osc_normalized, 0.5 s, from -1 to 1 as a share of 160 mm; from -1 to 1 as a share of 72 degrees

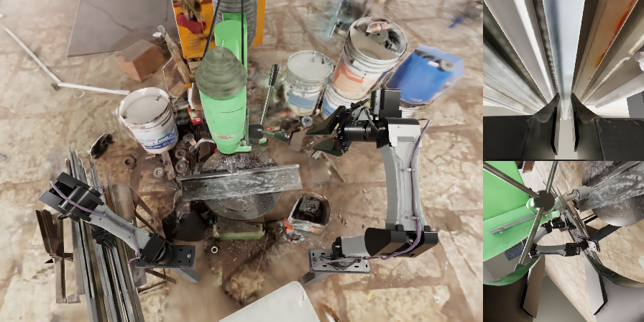R 271 -176 372, 44 70 -57, -32 -47 -82, 51. L 57 562 -79, -29 -12 -95, 48 -88 -3, 12. Camera -182 15 1000, 51 3 -86, 3 -100 -2

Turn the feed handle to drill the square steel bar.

[-0.003, 0.000, 0.003, 0.000, -0.002, -0.001, -0.20, 0.002, 0.002, 0.001, 0.004, -0.002, 0.001, 1.00]
